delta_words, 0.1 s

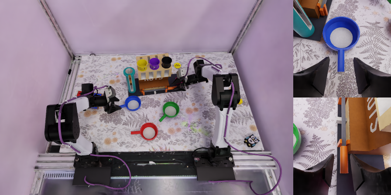R 148 901 604, -92 39 -3, -13 -22 97, 35. L -179 891 482, 87 40 28, 31 -1 -95, 48. Camera 967, -2 86 50, 100 2 0

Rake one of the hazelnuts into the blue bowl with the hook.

R right 1 down 2 away 1 tipaway 0 close 1 L left 1 down 3 away 2 tipaway 1 close 1
